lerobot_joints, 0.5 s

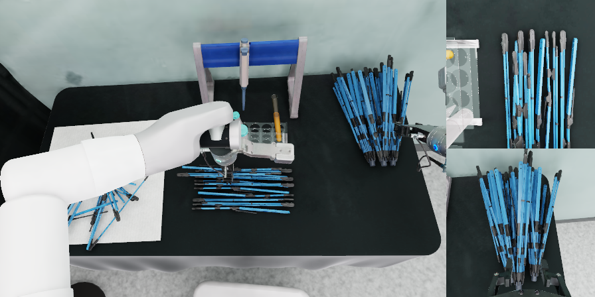R joints 40 69 -41 -98 101 46 -35, 531 -396 182, 64 -2 -77, -5 -100 -2, 40. L joints -93 19 114 -79 -41 52 -45, 450 51 86, 7 -2 -100, -100 1 -7, 19. Camera 152 -11 876, 42 10 -90, 3 -100 -9
{"right_j1.pos": 39.9, "right_j2.pos": 69.2, "right_j3.pos": -41.4, "right_j4.pos": -97.7, "right_j5.pos": 100.7, "right_j6.pos": 45.6, "right_j7.pos": -34.8, "right_grip.pos": 57, "left_j1.pos": -93.1, "left_j2.pos": 19.2, "left_j3.pos": 114.0, "left_j4.pos": -79.1, "left_j5.pos": -41.3, "left_j6.pos": 52.1, "left_j7.pos": -45.1, "left_grip.pos": 28}

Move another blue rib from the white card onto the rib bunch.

{"right_j1.pos": 39.9, "right_j2.pos": 69.2, "right_j3.pos": -41.4, "right_j4.pos": -97.7, "right_j5.pos": 100.7, "right_j6.pos": 45.6, "right_j7.pos": -34.8, "right_grip.pos": 57, "left_j1.pos": -87.8, "left_j2.pos": 11.2, "left_j3.pos": 115.2, "left_j4.pos": -70.7, "left_j5.pos": -44.3, "left_j6.pos": 50.2, "left_j7.pos": -40.5, "left_grip.pos": 0}
